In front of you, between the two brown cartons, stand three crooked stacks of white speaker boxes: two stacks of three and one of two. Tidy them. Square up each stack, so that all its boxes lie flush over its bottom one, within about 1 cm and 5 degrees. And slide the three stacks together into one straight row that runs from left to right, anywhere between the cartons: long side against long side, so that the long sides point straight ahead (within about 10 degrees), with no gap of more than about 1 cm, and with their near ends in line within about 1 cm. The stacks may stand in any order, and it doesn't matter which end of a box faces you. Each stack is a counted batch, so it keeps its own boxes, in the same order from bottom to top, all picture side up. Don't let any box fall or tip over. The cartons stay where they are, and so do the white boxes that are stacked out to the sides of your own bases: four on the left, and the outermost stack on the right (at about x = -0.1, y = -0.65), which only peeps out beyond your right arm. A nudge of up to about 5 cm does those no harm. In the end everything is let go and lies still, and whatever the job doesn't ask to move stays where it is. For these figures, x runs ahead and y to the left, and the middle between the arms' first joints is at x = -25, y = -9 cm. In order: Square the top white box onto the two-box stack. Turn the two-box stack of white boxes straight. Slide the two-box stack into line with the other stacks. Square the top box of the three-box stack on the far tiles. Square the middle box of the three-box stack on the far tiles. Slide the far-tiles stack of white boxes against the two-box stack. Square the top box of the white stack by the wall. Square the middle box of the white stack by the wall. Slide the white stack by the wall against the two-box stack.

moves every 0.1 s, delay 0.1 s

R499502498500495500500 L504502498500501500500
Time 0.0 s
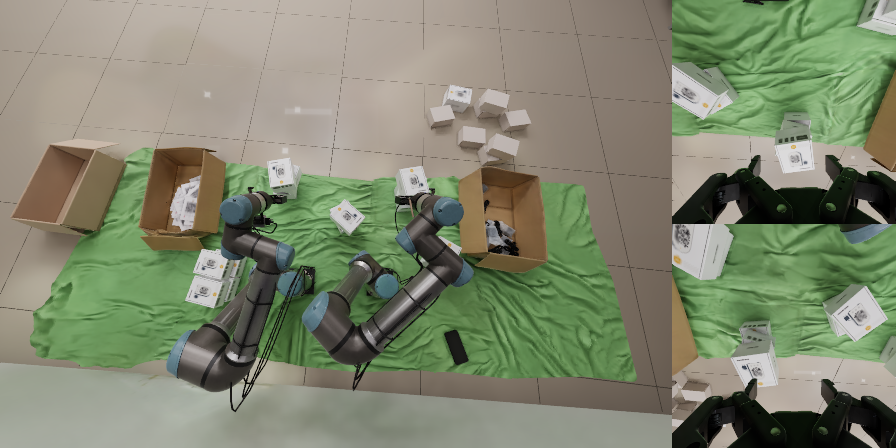C577 R580700327502588547400500502088 L435699329501588547400500502088

R499505497500491500500 L509504497500503500500
R497511493500478500500 L522511491499507500500
R495516490501466500500 L533517487499511500500
R492522490500453500500 L544524482499514500500
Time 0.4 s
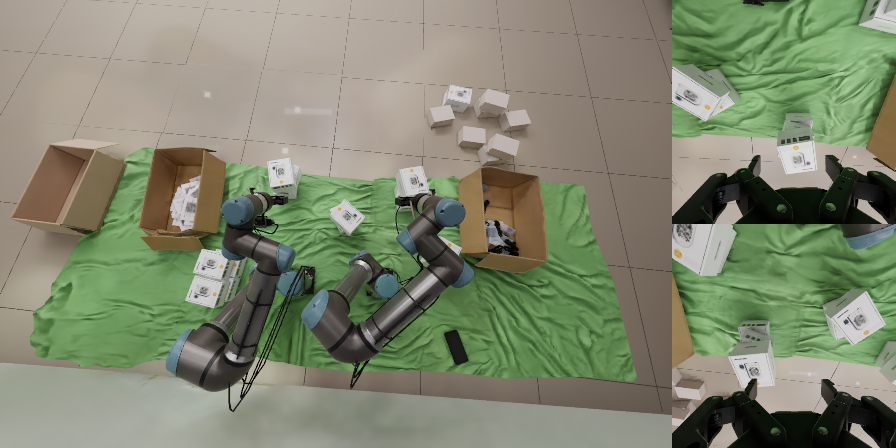C577 R580702326496588547400501491088 L438701328502589546400500505088

R490526491500445500500 L553528479499517500500
R488528496500441500500 L556530479498518500500
R486528500499440500500 L557530479498518501500
R483529506499441500500 L556530480498518501500
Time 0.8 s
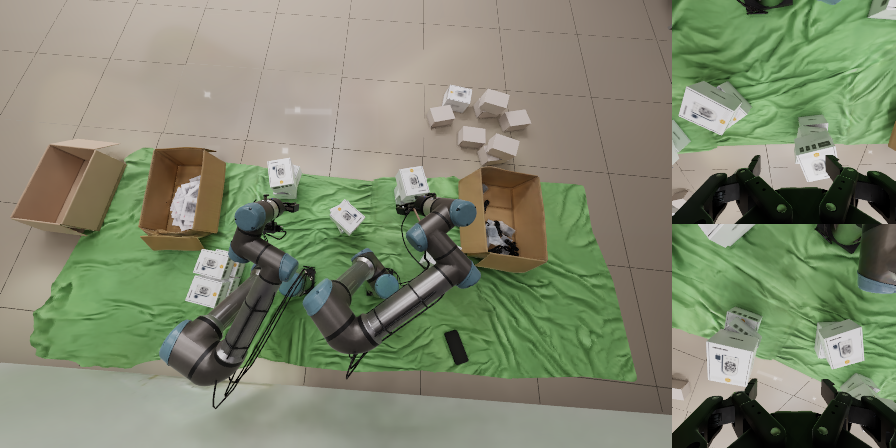C577 R577708324477589540415501448088 L451707323509589544402500519088

R480529510499442499500 L556529481499517501500
R475529514499442499500 L556529481499517501500
R471529517499442499500 L556529482499517501500
R465529519499442498500 L556529483499517500500
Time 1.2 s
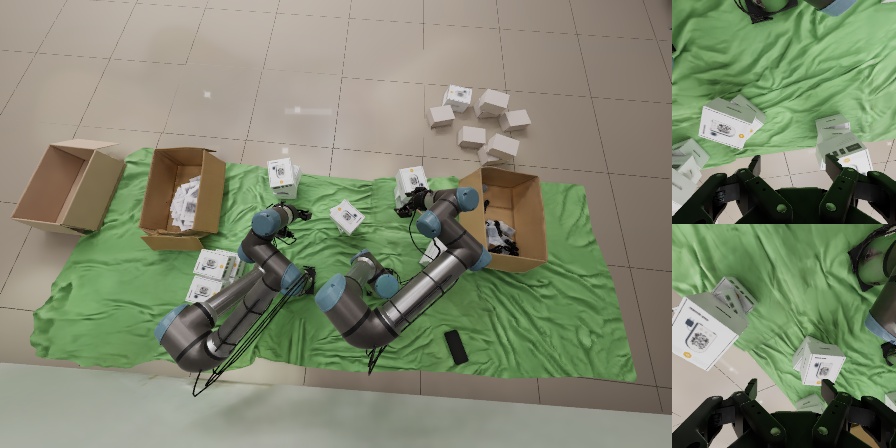C577 R572715326462589523449500414088 L464715318514590541406499533088

R461529521499442498500 L556528483499517500500
R455529522500443498500 L556528484499518500500
R451529523500443498500 L556528484499518501500
R445529523500443499500 L557528484499518501500
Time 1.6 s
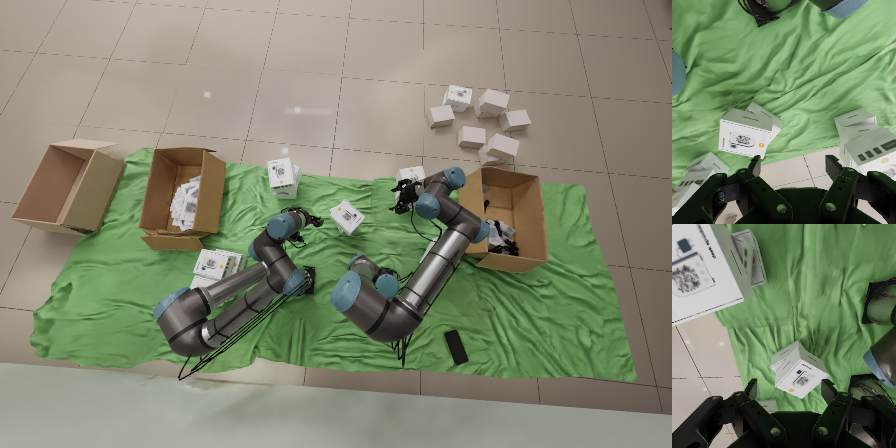C577 R562722331457590503495500400088 L478721314520590538412500547088

R440529523500443499500 L557529485498517501500
R434542521500443499500 L557543485498517501500
R430555518501442498500 L557557485498517501500
R431581514501447498500 L551582486499516501500
